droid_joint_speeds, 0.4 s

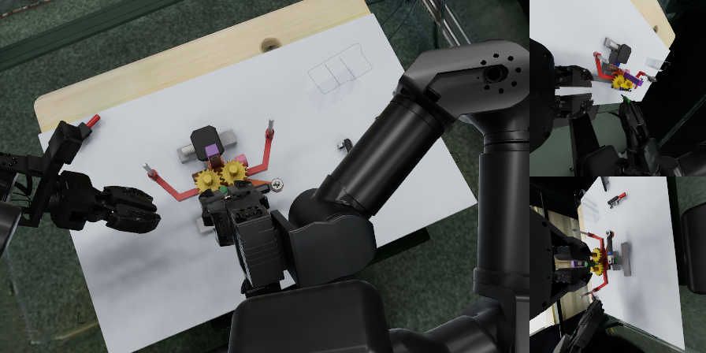R joints -109 -25 106 -143 30 37 89, 353 11 203, 54 2 -84, 8 99 7, 13. L joints -76 60 -71 -103 56 53 -72, 379 141 168, -31 -72 -63, -87 -6 50, 14. Camera 131 40 1046, 25 -12 -96, -39 -92 1

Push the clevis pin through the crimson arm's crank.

[-0.08, 0.10, 0.21, -0.01, 0.05, 0.15, -0.05, 1.00, 0.00, -0.01, -0.01, 0.03, -0.02, -0.03, -0.04, 0.81]
